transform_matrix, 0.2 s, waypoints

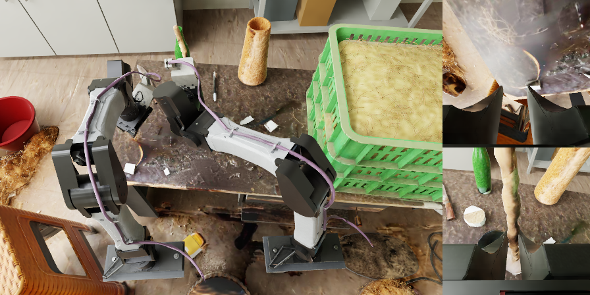R 419 62 229, 96 -13 -24, -10 -98 17, 14. L 368 284 115, 29 6 -95, -50 -84 -21, 34. Camera -106 19 850, 48 -2 -88, -5 -100 0
right matrix: 0.258 -0.095 0.961 0.419 0.139 -0.981 -0.134 0.062 0.956 0.168 -0.240 0.229; gripper: 0.014
left matrix: 0.814 -0.502 0.291 0.368 -0.540 -0.840 0.059 0.284 0.215 -0.206 -0.955 0.115; gripper: 0.034

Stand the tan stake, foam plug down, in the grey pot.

right matrix: 0.115 -0.179 0.977 0.444 0.002 -0.984 -0.180 0.083 0.993 0.023 -0.113 0.241; gripper: 0.000
left matrix: 0.813 -0.504 0.292 0.367 -0.541 -0.839 0.059 0.284 0.215 -0.206 -0.955 0.115
